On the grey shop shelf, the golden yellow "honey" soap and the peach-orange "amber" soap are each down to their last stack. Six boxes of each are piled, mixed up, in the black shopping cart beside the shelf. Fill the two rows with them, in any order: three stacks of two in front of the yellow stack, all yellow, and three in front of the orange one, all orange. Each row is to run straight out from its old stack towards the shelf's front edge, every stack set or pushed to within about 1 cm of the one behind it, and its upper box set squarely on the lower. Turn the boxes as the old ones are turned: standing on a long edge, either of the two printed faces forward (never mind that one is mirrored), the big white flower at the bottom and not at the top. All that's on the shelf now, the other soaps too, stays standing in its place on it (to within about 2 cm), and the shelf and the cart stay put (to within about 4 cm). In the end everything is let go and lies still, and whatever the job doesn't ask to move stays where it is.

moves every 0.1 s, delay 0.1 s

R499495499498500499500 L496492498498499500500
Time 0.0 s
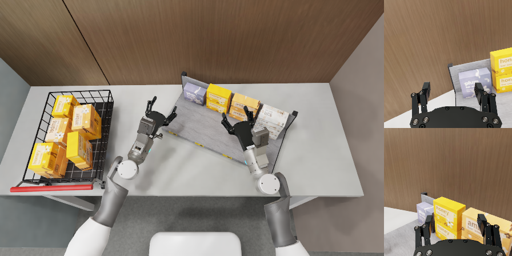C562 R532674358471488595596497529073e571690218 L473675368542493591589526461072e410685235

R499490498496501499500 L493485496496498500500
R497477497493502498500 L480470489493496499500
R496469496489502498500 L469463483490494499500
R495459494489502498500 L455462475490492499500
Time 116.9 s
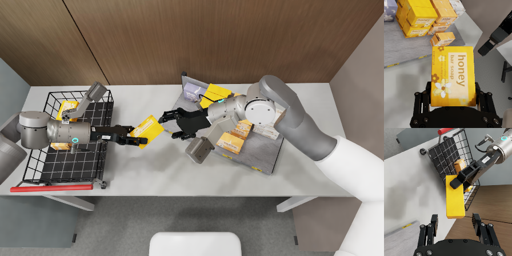C562 R479643325416554507451419533057e594623273 L460654324586548514542446428062e371607243

R484512507498498499500
R479517509497498499500
R477519507497498499500
R477518504
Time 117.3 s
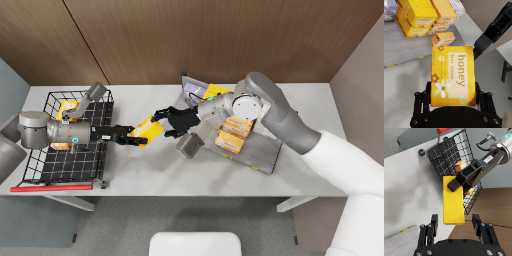C562 R472646328416554504450420534057e589623277 L460654324586548514542445428062e371607243

R483514502
R489510500
R496505501499500500460
R499503500499500500460 Le499506500
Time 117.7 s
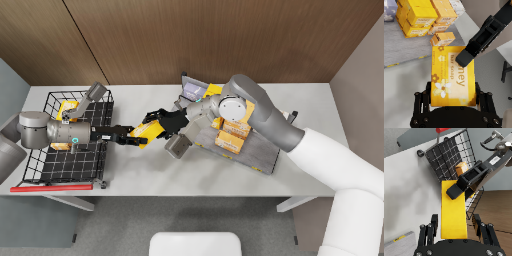C562 R466651329416555502449421534051e584625280 L460654324586548514542445428062e371607243

R501502500500500500460 Le499507500
R500500499500500500465
R500500499500500500466
R500500499500500500466 L500501499
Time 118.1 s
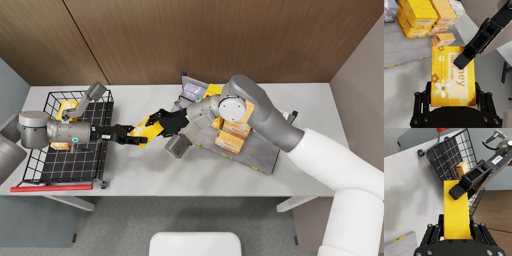C562 R466651329416555503449421534034e584625280 L460654325587548515542446428062e371609243

L499500499500501501514
L499500499500501501511
L499500499500500500509
hold
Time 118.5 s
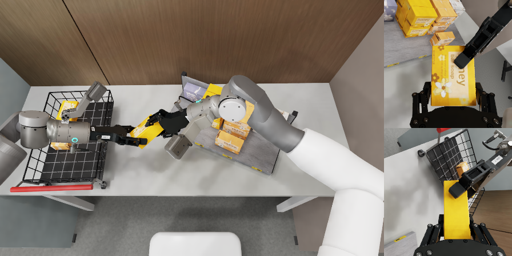C562 R466651329416555502449421534034e584625280 L460654324586549514542446427070e371609243

L495497499
R500501501 L491495499
R506506503495505500490 L477491498501498501500
R511511505491509500490 L465489498501497502500
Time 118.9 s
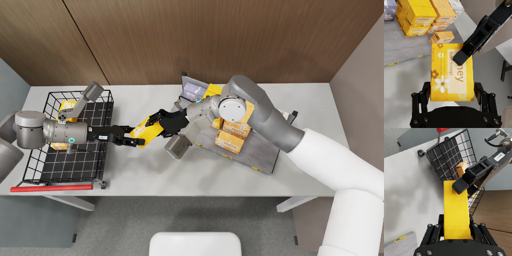C562 R467651330416555503450421536034e585625280 L457653323586549514542446427071e370609241

R520521508486516501490 L452497503501491505500
R525527510482521501490 L444507508502485508500
R530532511479524501490 L439518511503481511500
R529531511478525501490 L439524512503479513500
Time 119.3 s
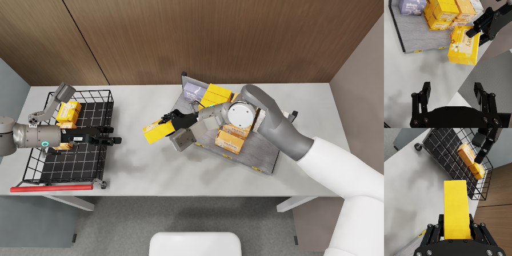C562 R475660334418555513464431563034e591629275 L438654326578556528558452434071e366613231

R530532512478525501490 L439527511503478513500
R530531511478524501490e512519486 L439527511503478513500
R530531512478524501490e510519487 L439528511503478513500
R529529512478525502490 L440528511503479513500
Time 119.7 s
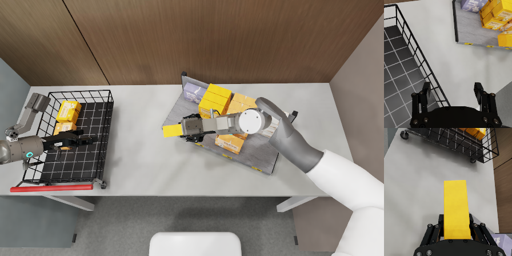C562 R488673339424560524493456590034e597635270 L412665332552567552584469455071e365621219

R529529513479525501490 L440528511503479513500
R530530512479525501490 L439530510503478513500
R527527511481522501490 L444529509502480512500
R525524511483520501490 L448528507501481511500
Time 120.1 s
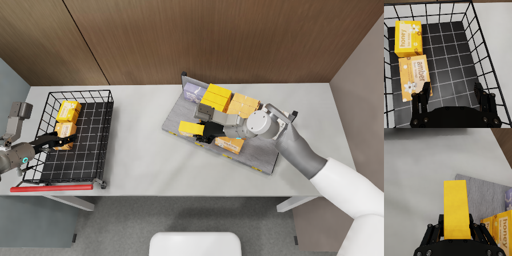C562 R500685343432567530528485595034e599640266 L387676338520571568598489483071e365624214

R515514508489513501490 L462520506501487508500
R507508504494507501490 L477514503500492506500
R501502501497503501490 L490507501500496503500
L498504500
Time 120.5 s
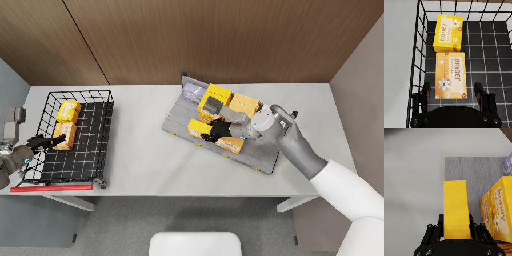C562 R506691346437571532543498590034e599643265 L373683341500571571600500500071e365624215

hold
R498499500
R498499500
hold
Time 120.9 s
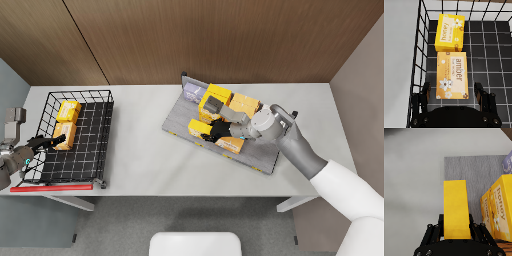C562 R506691346437571532544499590034e599643265 L373684341500571571600500500071e365623215

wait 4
R501504501 L500504502
R502508503 L500508504
R503517505500500501490 L501517506
R504523506 L501523507
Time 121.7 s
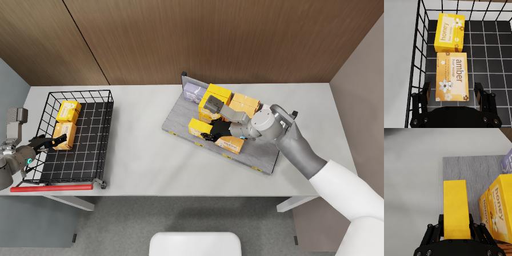C562 R506692347436570532544499590034e598644265 L373686342500570571600500501071e365622217

R504524504 L501526504
R503520502 L500525502
R501514500 L500522500
R501510499 L499519499
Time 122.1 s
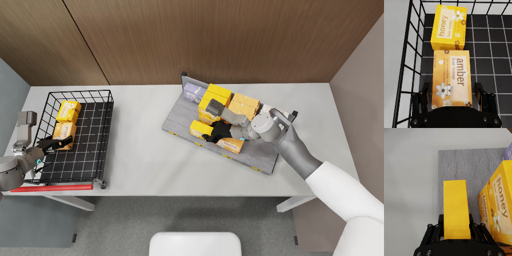C562 R507700349436570532544499590034e597646265 L373695344500570571600500500071e365620222

R500506499500500500516 L499512499499500500460
R500504499500500500516 L500506499499500500460
R500503499500500500514 L500501500500500500460
R500502499 L500500500500500500460
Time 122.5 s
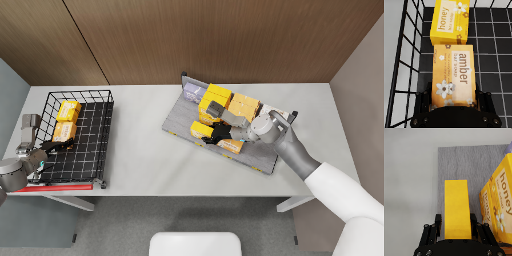C562 R507702349436570532545500590047e597647265 L373699344500571571600500501060e365619224

R500499499 L500500499500500500460
R500497499 L500500499500500500460
R500487500 L500495500
R501478500 L500491500
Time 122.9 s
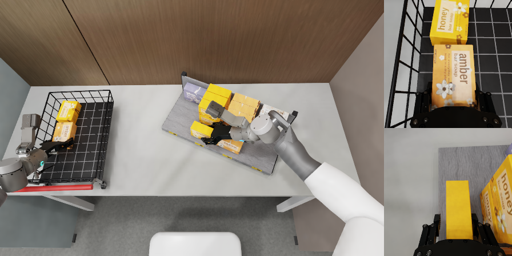C562 R507701349436570532545500590048e597646265 L373699344500571570600500501060e365619223

R501474501 L501474500
R500477500 L501459502
R500486500 L500450505
R500494499 L500450504
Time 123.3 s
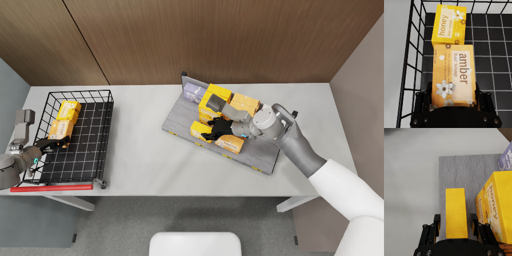C562 R507692349436570533545499589048e598644265 L373689343500572569600500500060e365621220

L500463503
L500476503
L500489501
L500494502
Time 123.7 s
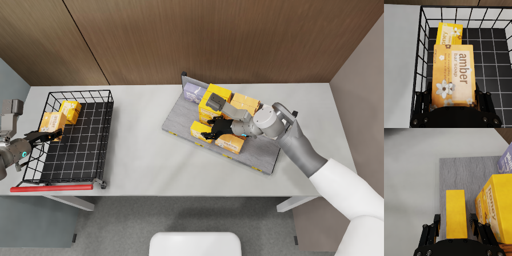C562 R507691349436570533545499589048e598643265 L373678344500572570600500500059e365622218

L500497501
L500497501
L500497501
L500497501
L500497501
L500497501
L500498501
hold
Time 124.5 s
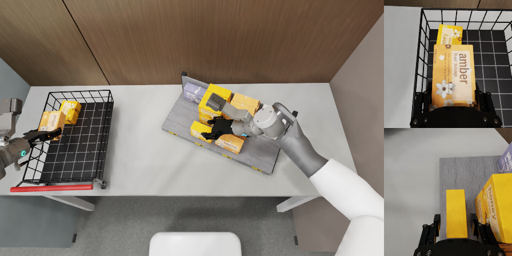C562 R507691349436570532545499590048e598643265 L373677344500571570600500501059e365622218

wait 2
R497494497503496499500 L510497498500503498490
R494489495507492499500 L520495496500506496490
R487477490514485499500 L539489493500512492490
R483470485518480499500 L553486490499516489490
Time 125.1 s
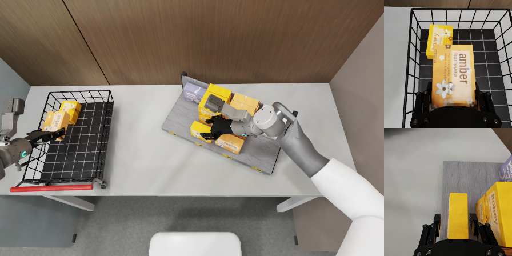C562 R506688348434568532537492593048e599641265 L379676343508571570600495494059e365622217

R479464482521477498509 L562483489499519487490
R478464481522476498509 L564482488499520486490
R477462480523475498506 L565482488499520486490
R478463481523475498500 L566482488499519487490
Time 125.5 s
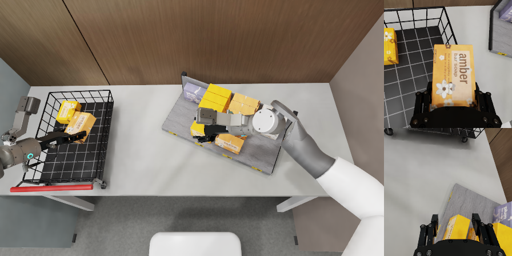C562 R497674341426561528505463593056e601636265 L404669337540568562592476468059e365622218

R479462481522476498500 L566483488499520487490
R478462481522476498500 L567484487499520486490
R477462481523475498500 L565487486498520487490
R477461482523475499500e488493512 L565487486498520487490
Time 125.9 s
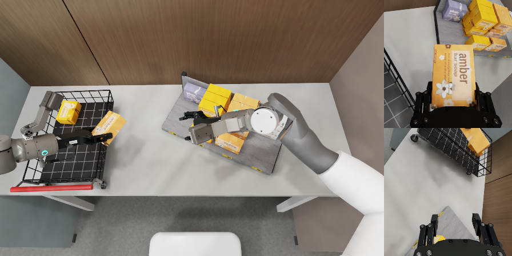C562 R488659333419556519472436572057e600631268 L432661331568557546572459444059e365617225

R479463484521477499500e487494512 L561488487498519488490
R481466486519480499500 L557490488498518488490e511475536
R487476490513486499500 L540494492498512492490e510480528
R492484495508491500500 L523498495499507497490
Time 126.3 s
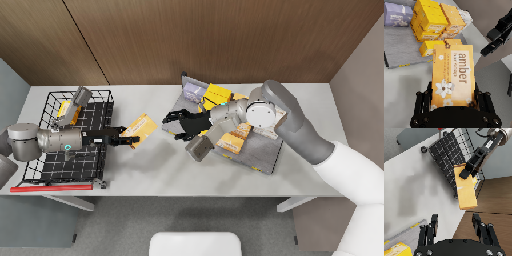C562 R480645326416554508453421540057e595628272 L456654326586544524547446430058e368610236

R497493499504496500500 L510498498499503498490
R498497500 L503501499
hold
hold
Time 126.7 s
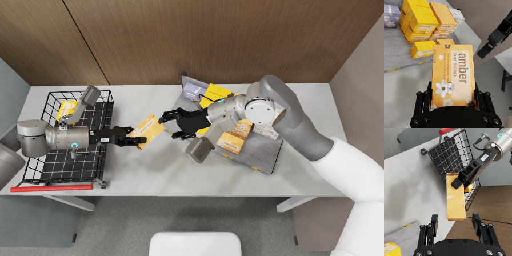C562 R479643325416554506451420533057e594627274 L460654325588542520543445428057e370607240

hold
R495502502
R491505504499499500500
R484511507498498500500
R479516509497497499500
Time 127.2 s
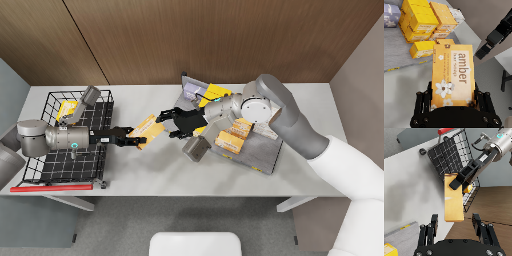C562 R476644326416554505450420532057e591627275 L460654325588542520543445429057e370607240

R477518507497498499500
R478517505
R483514502
R488510501
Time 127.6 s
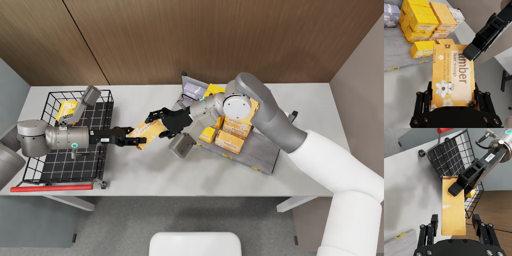C562 R468650329417555502449421533057e584628280 L460654325588542520543445429057e370607240

R495505501499500500460
R499502500499500500460
R501501500500500500460
R500499500500500501465 Le499506499
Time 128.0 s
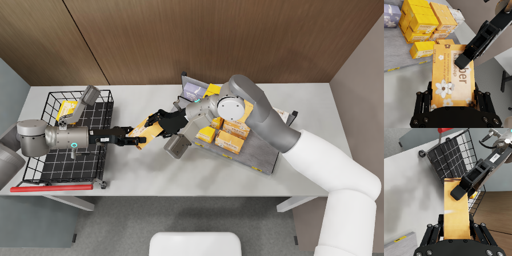C562 R466652329417555502448421534035e582629280 L460654325588542520543444429057e370608240

R500499500500500501466 Le499506499
R500499500500500500466
L500500499500500500516
L499500499500500500516
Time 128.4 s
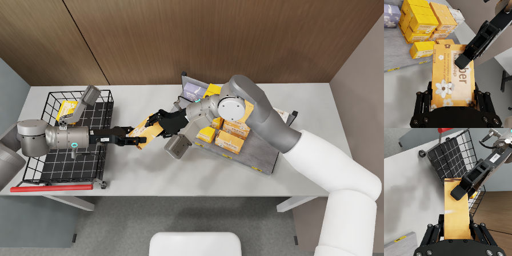C562 R466652329417555502448421534034e582629280 L460654325589542520543444429058e369609240

L499500499500500500513
hold
R500500500 L495498499
L490495498
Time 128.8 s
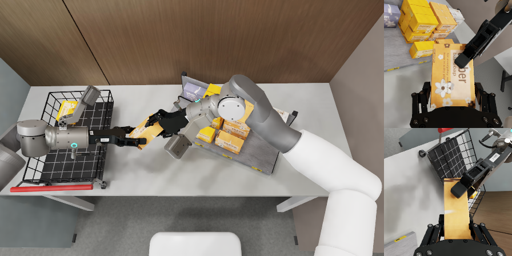C562 R466651329417555502448421534034e583629280 L459654324589542520542444429071e369609239

R509504501495505501490 L477492499501499501500
R517507502491510501490 L465490500501497502500
R532514503486517501490 L454497511501492505500
R540516502482521501490 L448505520502489508500
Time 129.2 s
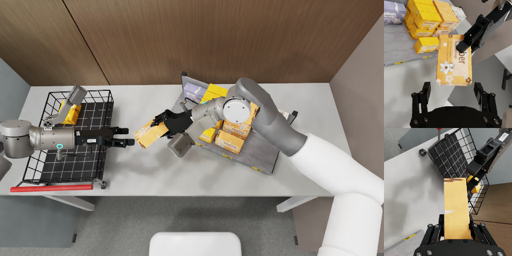C562 R471654330417555505453425546034e587631277 L449652324587545522546446429071e367611235

R547520503480524501490 L444515529502485510500
R547519502480525502490e534514469 L443521534502483512500
R549521502479525502490e531513468 L442525535502483513500
R548520502479525502490 L443524535502483513500
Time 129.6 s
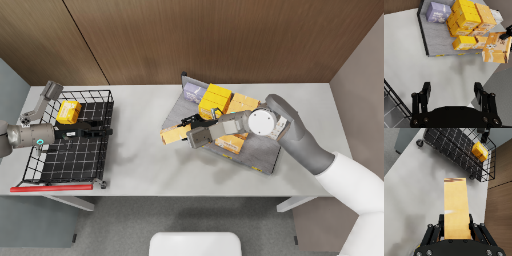C562 R490662331420557518477443578033e600635266 L428658336573556540567457439071e367612232

R549520503479526501490 L443526535502483513500
R549520503479526501490 L444526535502483513500
R549520503480525501490 L443527534501483513500
R549520503480525501490 L443527534501483513500
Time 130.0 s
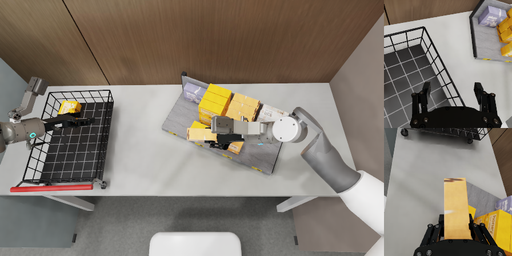C562 R510670331427562528511470595033e610636254 L405668351549566557586473457071e367611235

R545519503481523501490 L443527533501483513500
R541517503482521501490 L444527533501483513500
R528512503488515500490 L449525530501485512500
R518507503494509500490 L455523526501487511500
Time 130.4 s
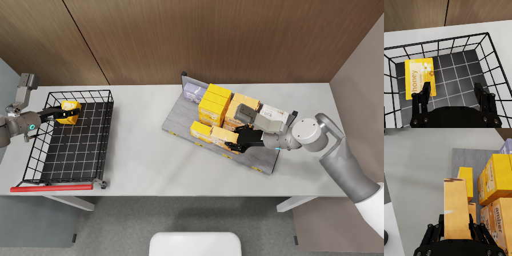C562 R527677332436569532541495591033e614636247 L383678366522570568597491479071e370610243

R507502500498504500490 L469517516500491507500
R503501500 L482511509500495504500
Re499505500 L492504504500498502500
L497502501
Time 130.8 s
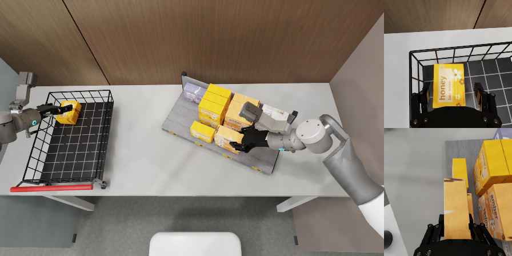C562 R530678332438571534546498589033e615636245 L373683372508571570599499489071e373610249

hold
hold
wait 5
R502502504 L500504502
R503504508500500501490 L500508504
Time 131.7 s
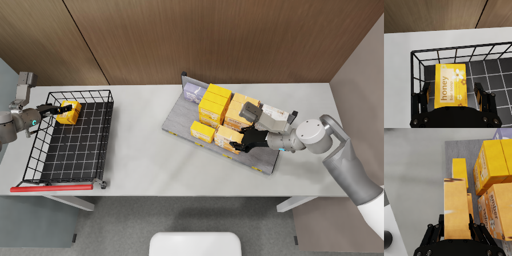C562 R530678332438571534546498589033e614637245 L372684373508571570599500490071e374611250

R506509514500501502490 L501517506
R507513516 L501523507
R506515512 L501526505
R504514507499501501490 L500525503
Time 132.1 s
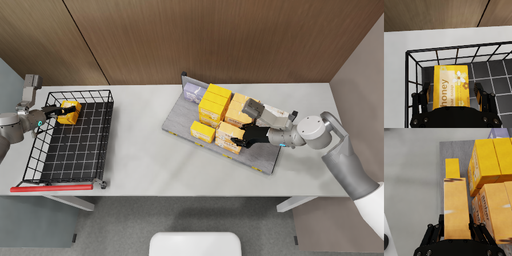C562 R531681337437569534546499589033e613638247 L372690375508571570599500490071e375612254

R502511503 L500522501
R501509501 L500519500
R500505500500500500517 L500512500500500500460
R501503500500500500517 L500506501500500500460
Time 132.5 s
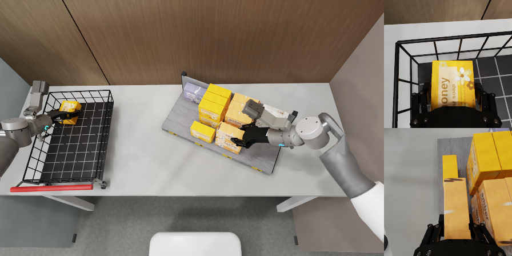C562 R532685338436569534547500588034e613639247 L372699375507571570599500490067e377615257

R502502501500500500515 L501501501500500500460
R502503500 L501500500500500500460
R501500500 L501499500500500500460e502495502
R501498500 Le502494502
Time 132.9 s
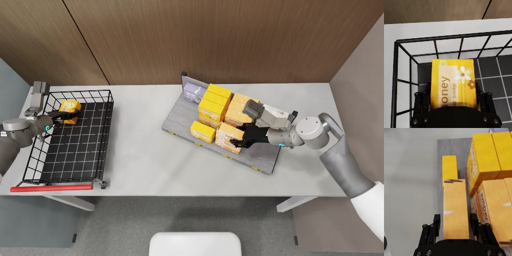C562 R532685339436568534547499589049e613639247 L372699376507571570599500490062e377616258

R501488500 L501495499
R501479499 L501490500
R501474501 L501474501
R501477501 L499461501
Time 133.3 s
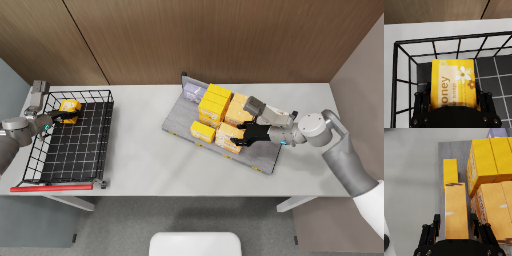C562 R532680338436569534547500589049e613638248 L373697375507572569599500490062e377613257

R501486501 L500451502
R501494500 L500450502
L500463503
L500477503
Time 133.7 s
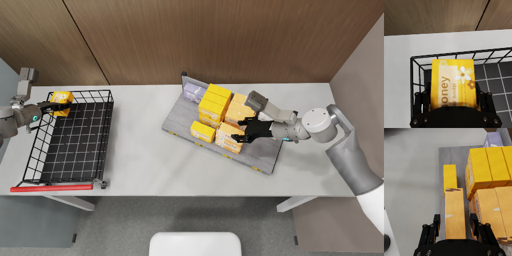C562 R532675339436569534546500589049e613636248 L372681375507572570599500490062e376608253

L501490501
L501495501e498504497
L500497500e498504497
hold
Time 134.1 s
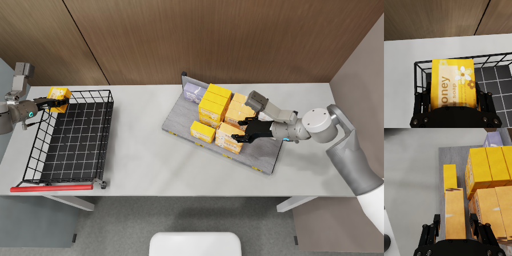C562 R532675339436569534547500588049e613636248 L372677376507571570599500490062e375607252

hold
hold
hold
hold
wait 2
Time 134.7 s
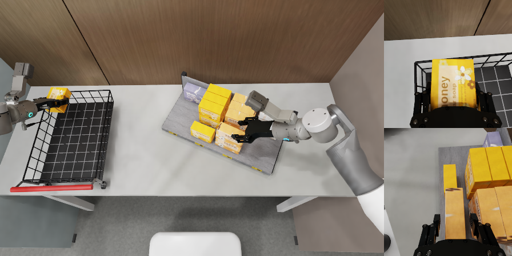C562 R532675339436569534547500588049e613636248 L372677376507571570599500490062e375608252

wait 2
R498500497502497496500
R496499493504494493500
R490500484507487487500
R487501478509481482500
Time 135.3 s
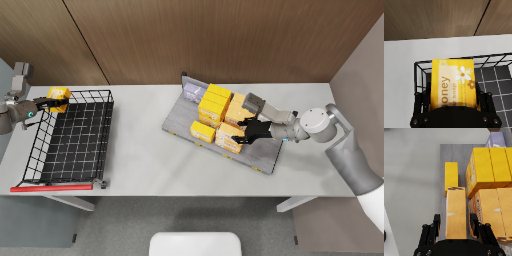C562 R532675337440572533541492591049e613635249 L372677376507571570599500490062e375608252

R484505477510478479476
R484509478511477478476
R485517481511477478484
R486522485511477478500 Le498506498
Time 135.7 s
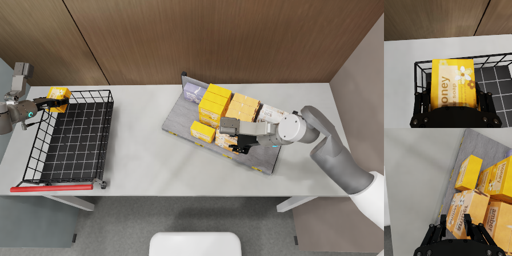C562 R527677329455584529507471596028e611630254 L372677376507571570599500490062e375608252

R490527491511477478500 Le498507498
R492528495511476478500
R495530499510477477500 L501502500
R496530500510477477500
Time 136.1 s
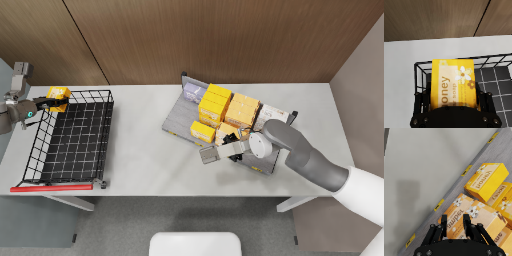C562 R524688327474591531465461585026e606627262 L372676376507571570599500490062e374609251

R498530502511477477500
R500531503511478477500
R501530504510478478500e478485520
R502529505509479479500e477484519
